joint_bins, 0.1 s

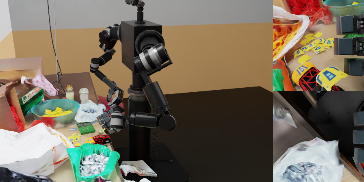R joints 67 -32 -99 -111 -68 -73 49, 123 -314 51, 58 -1 -82, -2 -100 0, 74, tips -111 -55 137, -131 -139 139, -105 -158 137, -81 -176 130. L joints -56 -57 -98 121 -86 -75 -37, 267 182 84, 85 7 -52, 13 -99 9, 30, tips -108 66 131, -110 113 127, -75 118 127, -53 138 120. Torso joints 28. Base. Head 0 68. Camera 570 1756 911, -29 -89 -34, -95 31 0

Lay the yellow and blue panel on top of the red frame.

128 128 128 128 128 128 128 164 128 128 128 128 128 128 128 128 128 128 128 128 128 128 127 125 125 128 128 63 128 128 128 128 128 128 128 128 128 128 128 128 128 128 128 128 128 128
